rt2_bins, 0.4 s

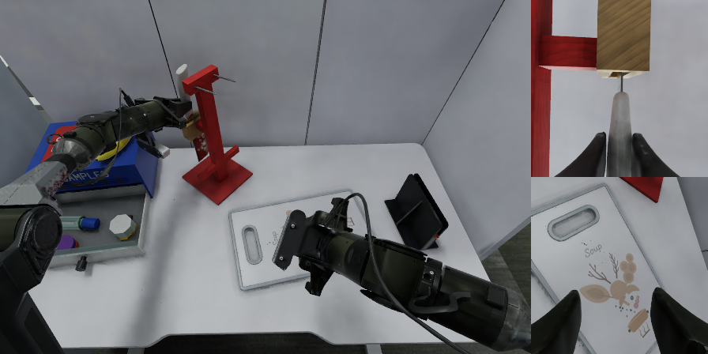R 233 -74 234, 60 29 -74, 79 -32 52, 45. L 570 200 263, 79 -54 -30, 56 83 -1, 17. Camera -11 -10 699, 63 2 -78, 1 -100 -2

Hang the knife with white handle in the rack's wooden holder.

0 128 128 128 128 128 128 137 128 128 122 128 128 128 255
